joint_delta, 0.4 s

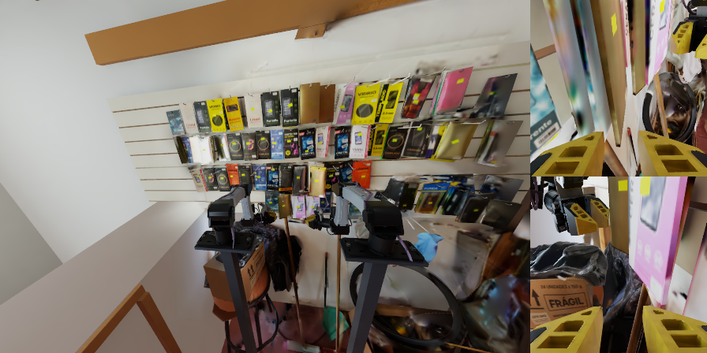R joints 3 190 92 79 -65 -17, 435 -79 49, 35 93 -13, 93 -36 0, 27. L joints 5 191 100 70 70 22, 471 134 50, 40 -91 -12, -92 -40 -4, 23. Camera -411 1 694, 91 18 -37, 16 -98 -8

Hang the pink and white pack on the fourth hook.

R503499508500536512501 L492502500492482480501
